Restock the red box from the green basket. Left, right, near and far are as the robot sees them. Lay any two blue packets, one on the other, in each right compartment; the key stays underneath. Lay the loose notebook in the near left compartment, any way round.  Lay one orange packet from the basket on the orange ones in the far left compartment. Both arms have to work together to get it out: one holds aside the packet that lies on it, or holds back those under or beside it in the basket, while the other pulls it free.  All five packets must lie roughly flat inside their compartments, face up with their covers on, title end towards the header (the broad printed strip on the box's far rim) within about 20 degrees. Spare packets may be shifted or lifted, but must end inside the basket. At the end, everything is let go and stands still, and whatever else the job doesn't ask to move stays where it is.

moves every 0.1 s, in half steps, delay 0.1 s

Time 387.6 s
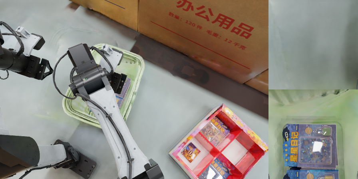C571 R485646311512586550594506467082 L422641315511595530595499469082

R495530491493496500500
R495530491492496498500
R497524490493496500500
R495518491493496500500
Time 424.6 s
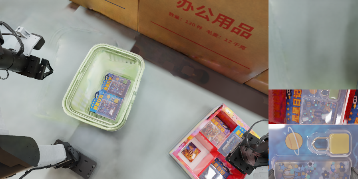C571 R595659244521597512437523425067 L422641315511595530595499469082

R539484503512516497490
R534484503512514497490
R530484503511512498490
R532484502511512498490
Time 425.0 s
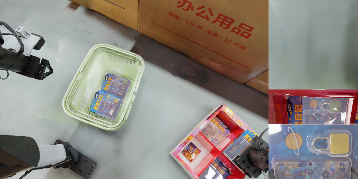C571 R601660242520597511430522432067 L422641315511595530595499469082

R529484502510512497490
R523484503508510498490
R522484506510510497490
R520482507510508497490
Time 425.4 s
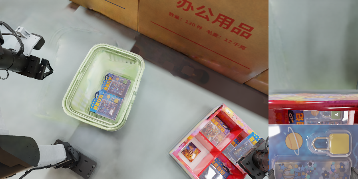C571 R604661240520597511427522435067 L422641315511595530595499469082

R519484505507508496490
R520482507507508496490
R518482508507506496490
R514480508507506496490
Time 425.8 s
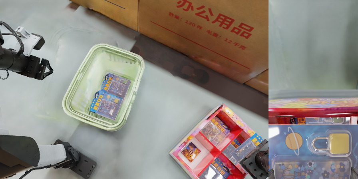C571 R606662239519598511425522437067 L422641315511595530595499469082

R510480508507504496490
R508478509507504496490
R505480509507502496490
R505480509507502496490
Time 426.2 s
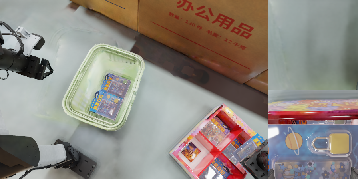C571 R607661239520597511425522438067 L422641315511595530595499469082

R504484507505502497490
R503486505505502497490
R502490503
R500494500
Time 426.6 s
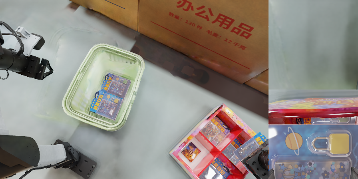C571 R608660240520597513425524439067 L422641315511595530595499469082

R500494500
R500494500
R500494500
R500494500
R500494500
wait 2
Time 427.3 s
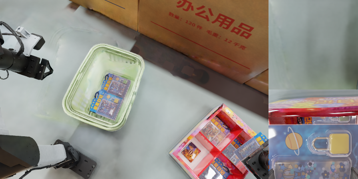C571 R608660240521597513424525439067 L422641315511595530595499469082

hold
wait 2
R493502509506498506490
R485502518514498512490
R486502524519498517490
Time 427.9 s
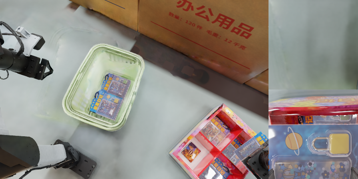C571 R607659241520597516424525440067 L422641315511595530595499469082

R491504524521498516490
R494514517515498514490
R498524513510498513490
R498540504502498511490
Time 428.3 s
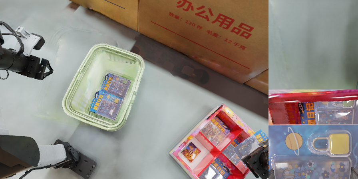C571 R606659243515596524423527442067 L422641315511595530595499469082

R495556496492496510490
R487570487484496512490
R483576480480494514490
R486572480478492513490
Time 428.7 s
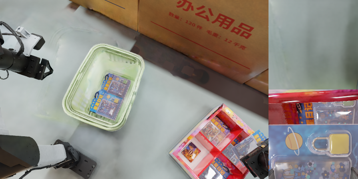C571 R606663243513596524422525442067 L422641315511595530595499469082

R491566480475492513490
R494562482474492511490
R495558484474492511490
R495550487473492509490
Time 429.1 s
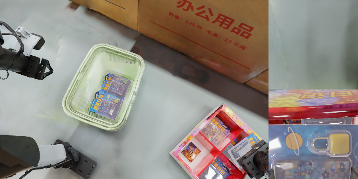C571 R606669241509598516422517440067 L422641315511595530595499469082

R495542491475490508490
R498536492474492506490
R498532492474492506490
R495530491474492506490
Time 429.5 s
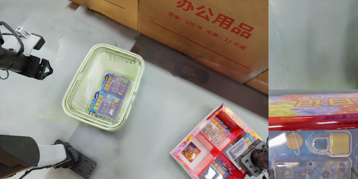C571 R607673241508599508423511437067 L422641315511595530595499469082

R494530490472494507490
R490532487471494506490
R490530487471494506490
R490530487471494506490
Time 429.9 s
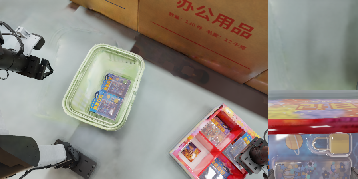C571 R607675241507600500425505434067 L422641315511595530595499469082

R491528489471496506490
R491528489471498506490
R491530489471498506490
R492530491473498505490
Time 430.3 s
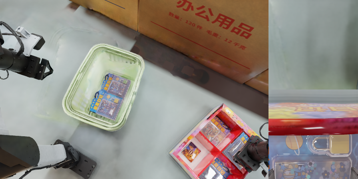C571 R607677241507599491426499432067 L422641315511595530595499469082

R492530491473498505490
R494528490473498505490
R494530490472498503490
R492532491472498503490
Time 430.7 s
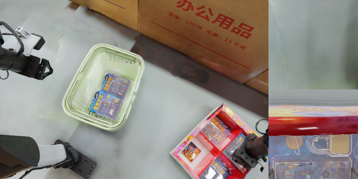C571 R607679241507599484427495432067 L422641315511595530595499469082

R493534492472498503490
R492528491477498504490
R495526491477498504490
R495526491479498503490
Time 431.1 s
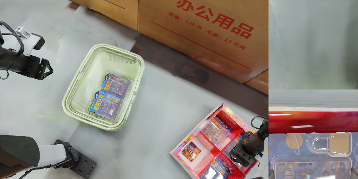C571 R607681242507597478427490432067 L422641315511595530595499469082

R492528495479496503490
R492530498481496504490
R494526497484496505490
R494520494486498504490
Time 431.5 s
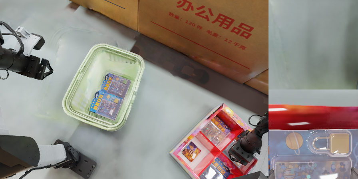C571 R607683243507596474428486432067 L422641315511595530595499469082

R496518493488498503490
R496516493488498503490
R495516491488498503490
R495516491488498503490
R493514492490498503490
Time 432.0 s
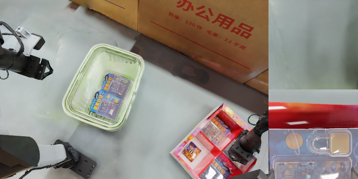C571 R607684243507596472428485432066 L422641315511595530595499469082

R494510494492500502490
R494502494
R494500494
R494498494
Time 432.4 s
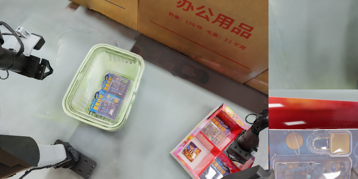C571 R607685242507595469429483432066 L422641315511595530595499469082

R495500496
R496500498
hold
hold
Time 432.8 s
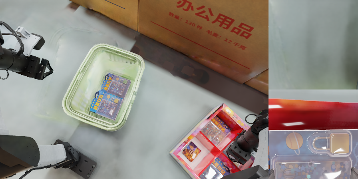C571 R606685242506595468429482432066 L422641315511595530595499469082

hold
hold
R500500500501500502514
R500500500501500502508
hold
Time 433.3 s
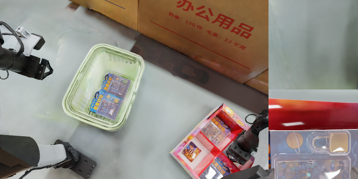C571 R606685242506595468429482432073 L422641315511595530595499469082

hold
hold
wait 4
R505498504511498503500
R510494508520498507500
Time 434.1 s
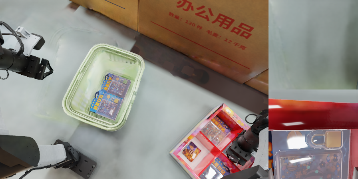C571 R606685242506595469429482432074 L422641315511595530595499469082

R512484509528498509500
R514472508536500509500
R511452510537500508500
R506432515539500507500
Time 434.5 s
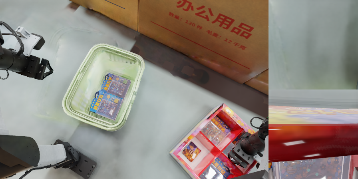C571 R607686241498597477429483432074 L422641315511595530595499469082

R503414517535502505500
R502404515529502506500
R499404510522502506524
R498410504515502505524
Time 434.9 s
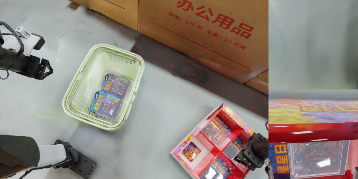C571 R609676243494600492428490431079 L422641315511595530595499469082

R496420500509500504513
R495428499505500504500
R496442498
R496456498
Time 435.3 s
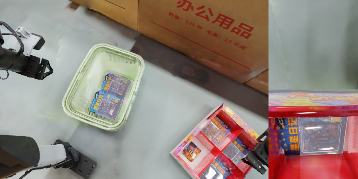C571 R611664245495600498427495432097 L422641315511595530595499469082

R502476499500500504500
R505488501502500503500
R504494500
R504496500
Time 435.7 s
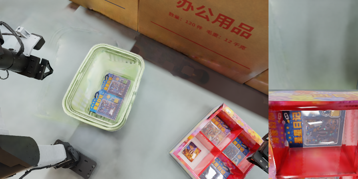C571 R611659245495600498427495432097 L422641315511595530595499469082

hold
hold
hold
hold
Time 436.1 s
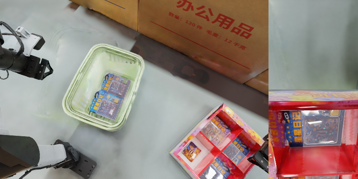C571 R611658245494600498427494432097 L422641315511595530595499469082

hold
hold
hold
hold
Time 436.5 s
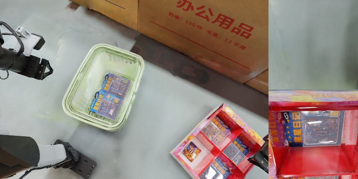C571 R611659245494600499427494432097 L422641315511595530595499469082

hold
hold
hold
hold
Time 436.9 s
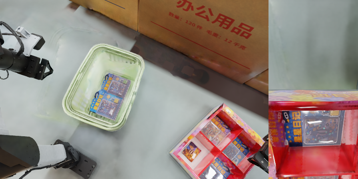C571 R611659245493600499427494432097 L422641315511595530595499469082

hold
hold
hold
hold
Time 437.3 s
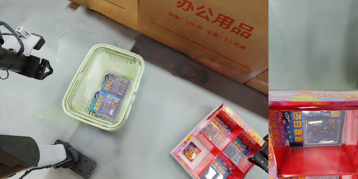C571 R612659245494600499427495432097 L422641315511595530595499469082

hold
hold
hold
hold
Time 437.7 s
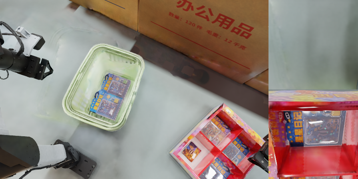C571 R612659245494600499427495432097 L422641315511595530595499469082

done
